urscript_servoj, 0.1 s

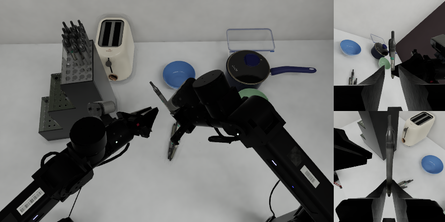R joints 42 91 112 -66 -8 -7, 289 -15 304, 37 58 -72, 80 -59 -6, 9. L joints -42 62 64 -13 4 -43, 280 43 335, 68 -69 -23, -39 -61 69, 25. Camera 0 0 902, 44 1 -90, 0 -100 -1
servoj([0.7399, 1.5877, 1.9497, -1.1563, -0.1441, -0.1245]) # right
rq_move(228) # right
servoj([-0.7246, 1.0863, 1.1124, -0.2355, 0.0636, -0.7535]) # left
rq_move(182) # left

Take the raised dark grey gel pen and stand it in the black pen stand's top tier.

rq_move(255) # right
servoj([-0.7517, 1.1834, 1.1477, -0.1807, 0.0355, -0.7509]) # left
rq_move(180) # left
